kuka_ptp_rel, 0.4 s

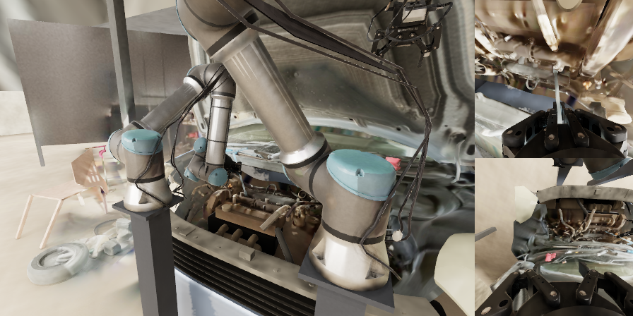R joints 45 -127 109 -94 -71 -41, 372 -362 427, 48 -1 -88, 0 100 -1, 88. L joints 72 -36 136 -243 -88 -26, 563 266 -54, 76 -21 -61, 0 95 -32, 11. Camera -471 -297 346, 84 47 -26, 49 -87 0

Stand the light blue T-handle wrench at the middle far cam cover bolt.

L: PTP_REL {A1 -0.68, A2 0.14, A3 -0.03, A4 -0.09, A5 0.55, A6 -0.42}
L: GRIP(0.1)
